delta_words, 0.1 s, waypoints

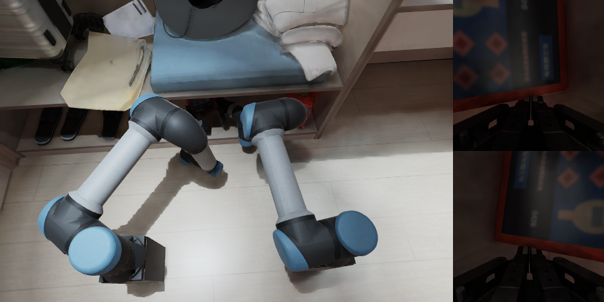R -66 1121 890, -56 43 71, -27 -90 34, 1. L -213 1122 835, -20 43 88, 9 90 -42, 1. Camera 1175, -1 89 46, 100 1 0

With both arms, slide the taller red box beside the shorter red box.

R right 16 up 7 near 20 tipaway 1 close 1 L right 20 up 4 near 14 cw 1 close 1
